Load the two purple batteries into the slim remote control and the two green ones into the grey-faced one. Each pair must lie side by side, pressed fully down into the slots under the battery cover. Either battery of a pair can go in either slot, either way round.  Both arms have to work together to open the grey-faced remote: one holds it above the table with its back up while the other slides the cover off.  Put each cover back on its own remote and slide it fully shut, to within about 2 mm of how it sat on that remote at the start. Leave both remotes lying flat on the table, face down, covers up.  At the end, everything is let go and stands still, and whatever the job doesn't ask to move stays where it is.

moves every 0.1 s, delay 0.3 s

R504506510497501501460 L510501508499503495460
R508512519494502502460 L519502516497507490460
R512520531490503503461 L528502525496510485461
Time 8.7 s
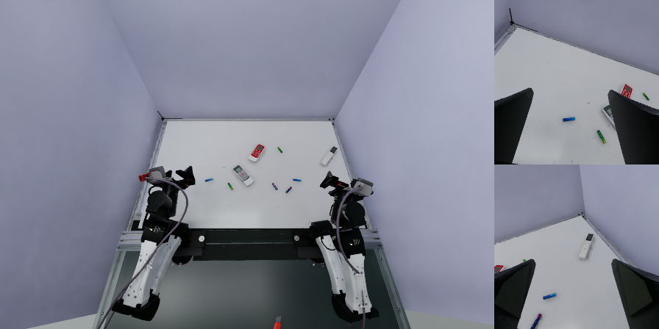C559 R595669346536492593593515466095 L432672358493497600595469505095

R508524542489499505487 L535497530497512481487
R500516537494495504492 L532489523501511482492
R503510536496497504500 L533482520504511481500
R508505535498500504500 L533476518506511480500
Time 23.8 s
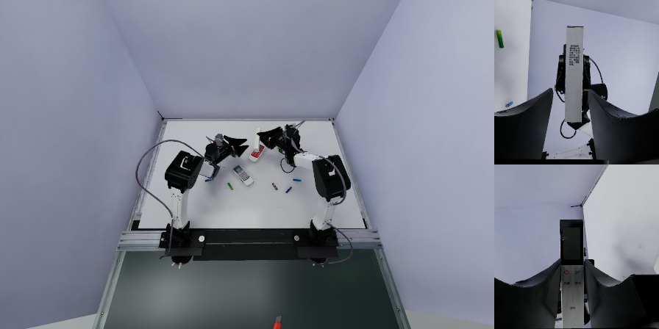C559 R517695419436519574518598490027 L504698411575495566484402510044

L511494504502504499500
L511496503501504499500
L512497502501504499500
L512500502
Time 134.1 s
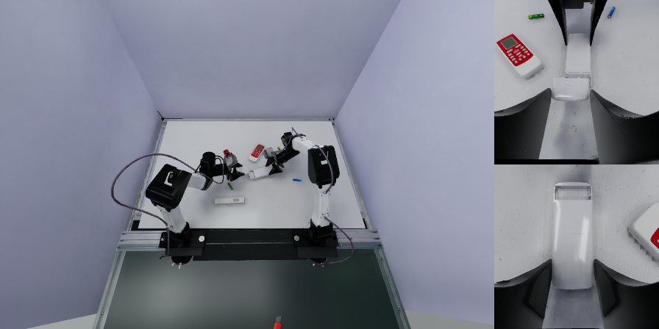C559 R531732388422559478472500596049 L498716383593520531531506405048

R500507499 L484514528498504501500
R500507498 L481516533498503501500
R500506498 L478519535497503501500
R500504499 L477521534496503501500
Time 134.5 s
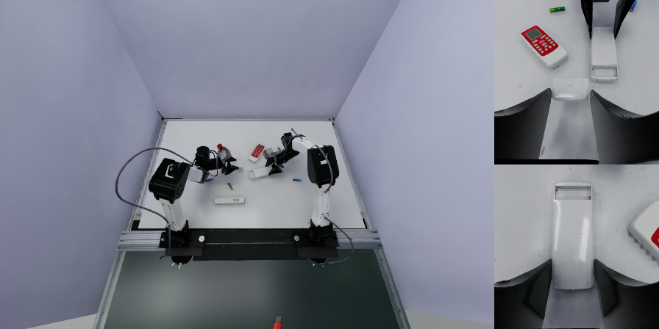C559 R530734388422559478472499596050 L491719394592519533532507406048

R501503499 L483519527495504501500
R501503499500500499527 L492515515495504501500
R502502500500499499527 L499512503495504500500
R502502500500499499525 L503511497495503500500
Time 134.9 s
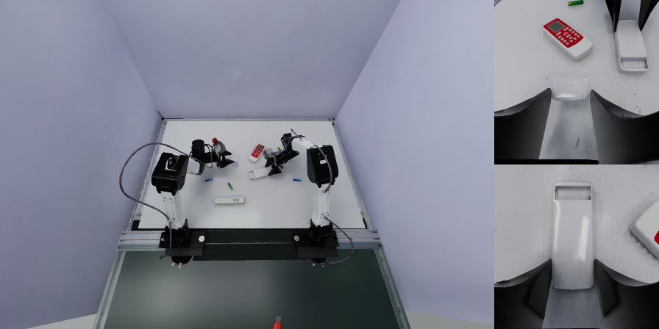C559 R530735388422558477472500596050 L483721405592519534533509406048

R501501500 L504510498495503500500
R501499501 L504510498495502500500
R501499501 L504510499495502500500
R501499501 L503508499496502500500
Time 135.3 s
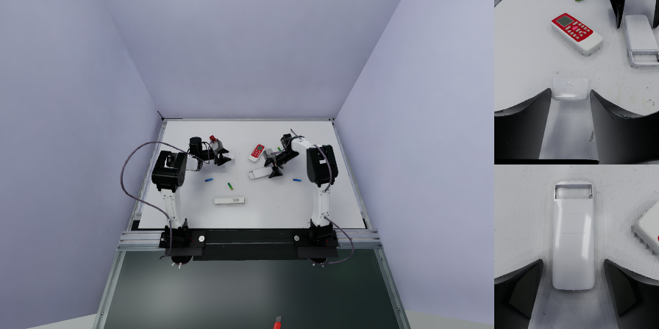C559 R530736388422558477473501596075 L481722408592519533532509406048

R501493502 L503505500
R501488502 L503502499
R501478502 L503500500
R501470501 L502499499
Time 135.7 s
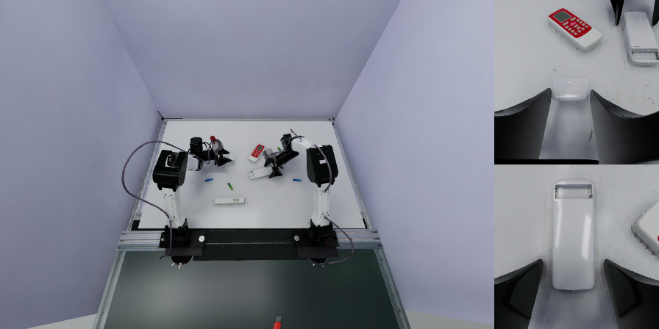C559 R530736388422558477472501596075 L481725408593520531531505405048

R496460498501502499500
R492452495502505499500
R481452491502512498460
R473457488502519498460
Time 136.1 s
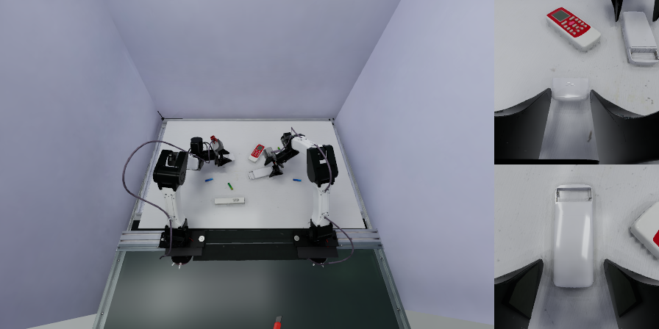C559 R530733388422558476472502596075 L481725408593521530530505405048

R465471484500524497465
R462480490500527497491
R462485499501531498495
R463486503503533499500
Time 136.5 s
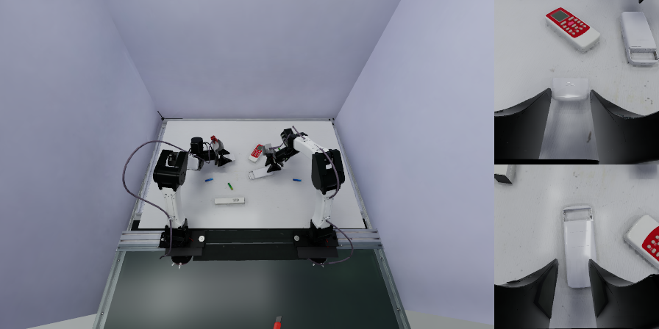C559 R527722383422560483482503598035 L481725408593521530530505405048

R463486504504534499500
R462483506505534500500
R461482507506534501500
R463483506506535501500
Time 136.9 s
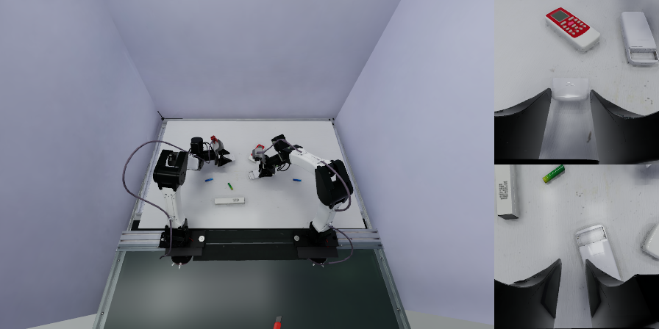C559 R517721375424565499505508600029 L481725408593521530530505405048

R464484505505535501500
R465484504505536502500
R466485504506536503500
R467486504506537503500
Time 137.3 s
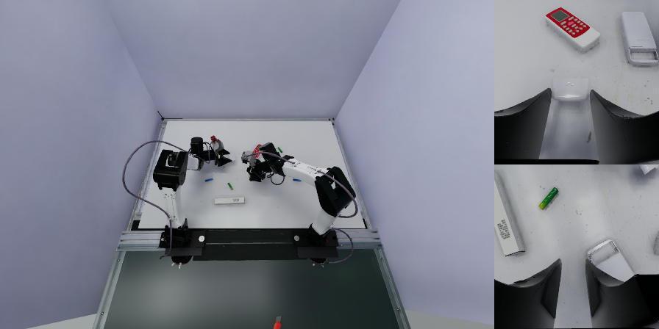C559 R506721370431570517530506595029 L481725408593521530530505405048

R466488504506537503500
R464490505506537503500
R465492508506535503500
R471493508506532503500
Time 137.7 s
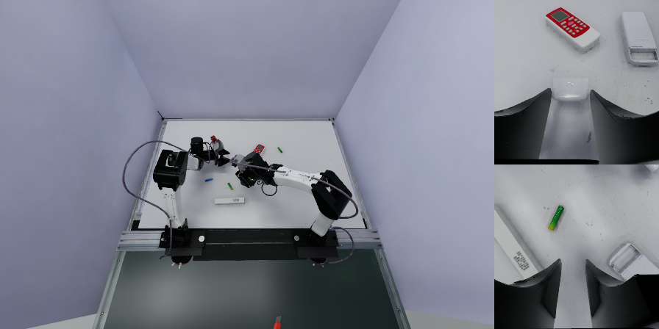C559 R496722364442574534553503584029 L481725408593521530530505405048

R479494508505528503500
R487493509505522504500
R491494509505517504500
R493495509506513504500
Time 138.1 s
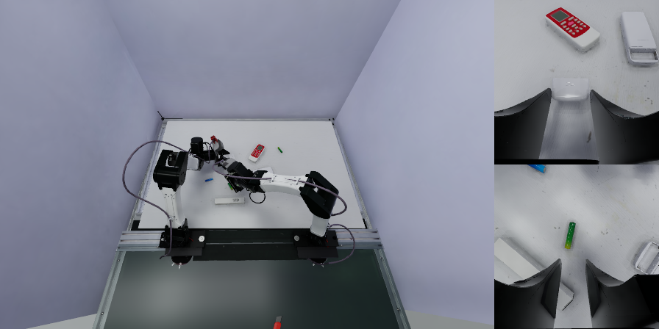C559 R486724361455575548573500569029 L481725408593521530530505405048

R491496509506510505500
R490496508506508505500
R489495508506507506500
R488495509506506506500
